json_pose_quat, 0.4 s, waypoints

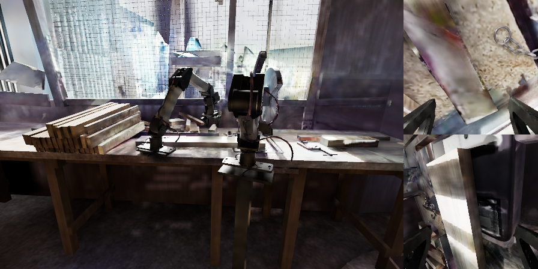R 225 -199 86, 66 13 -74, -72 -14 -68, 90. L 445 102 69, 15 -14 -98, -22 -97 10, 75. Camera -741 -364 356, 88 40 -27, 42 -91 0
{"right": {"position": [0.225, -0.199, 0.086], "rotation": [0.280, -0.718, 0.593, -0.231], "gripper": 0.090}, "left": {"position": [0.445, 0.102, 0.069], "rotation": [0.060, 0.989, -0.106, 0.080], "gripper": 0.075}}

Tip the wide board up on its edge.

{"left": {"position": [0.400, 0.060, 0.096], "rotation": [0.160, 0.942, -0.285, 0.080]}}
